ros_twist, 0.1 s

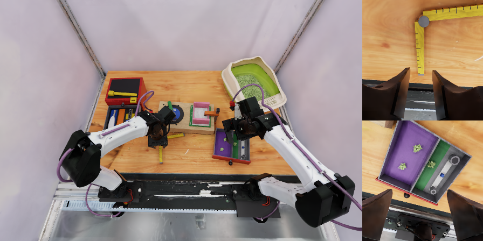R 220 -228 136, 38 12 -92, 31 -95 0, 86. L 198 135 72, 20 2 -98, 10 -100 0, 36. Camera -115 11 854, 50 2 -86, 2 -100 -2

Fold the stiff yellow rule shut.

right_twist: {linear: {x: 0.000, y: 0.000, z: 0.000}, angular: {x: 0.00, y: 0.00, z: 0.00}}
right_gripper: {position: 0.087}
left_twist: {linear: {x: -0.002, y: -0.005, z: 0.003}, angular: {x: 0.00, y: 0.00, z: 0.00}}
left_gripper: {position: 0.036}
